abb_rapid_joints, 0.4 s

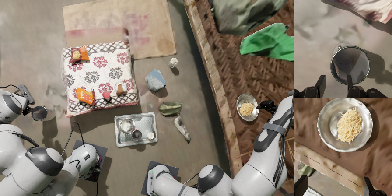R joints -17 15 -16 -69 4 83 -1, 536 -579 592, 0 0 -100, -52 -85 0, 85. L joints 55 -2 6 -140 2 133 99, 214 674 259, -5 -7 -100, -64 -77 9, 36. Camera 289 115 1386, 17 -10 -98, 28 -95 15
T_ROB_R: MoveAbsJ [-16.9,14.8,-16.1,-68.8,4.2,82.9,-1.3], vmax, fine, tool0;
T_ROB_R: g_MoveTo 85.3;
T_ROB_L: MoveAbsJ [55.2,-2.1,6.0,-140.3,1.6,133.5,99.2], vmax, fine, tool0;
T_ROB_L: g_MoveTo 35.7;

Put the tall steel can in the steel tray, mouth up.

T_ROB_R: g_MoveTo 85.9;
T_ROB_L: MoveAbsJ [55.3,0.3,6.0,-138.1,1.5,134.7,101.6], vmax, fine, tool0;
T_ROB_L: g_MoveTo 34.9;
